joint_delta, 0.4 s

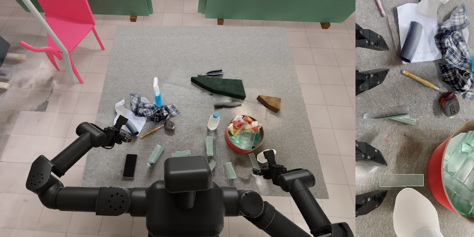R joints 80 -52 -57 -133 -63 55 5, 191 -467 41, 28 7 -96, 24 -97 0, 54. L joints -98 88 -109 -122 88 58 8, 368 352 101, 30 -17 -94, -50 -86 -1, 42. Camera -6 12 1238, 41 2 -91, 2 -100 -2

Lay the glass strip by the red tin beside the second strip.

R487486519517499492492500 L500500500500500500500501
